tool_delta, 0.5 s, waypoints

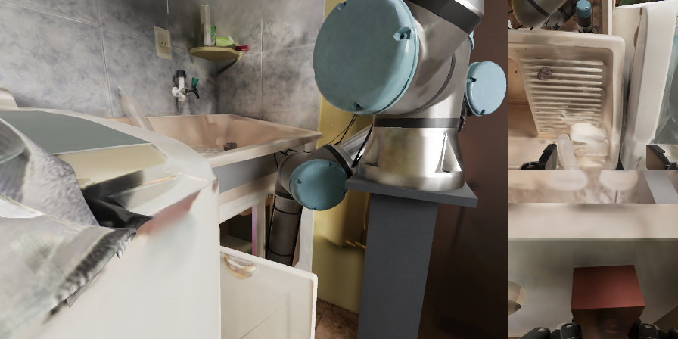R -171 625 666, -68 60 41, -53 -1 -85, 45. L -92 -304 556, -38 89 24, -53 0 -85, 88. Camera 660, 0 20 98, 100 0 0

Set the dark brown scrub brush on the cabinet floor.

R500500505501502499467
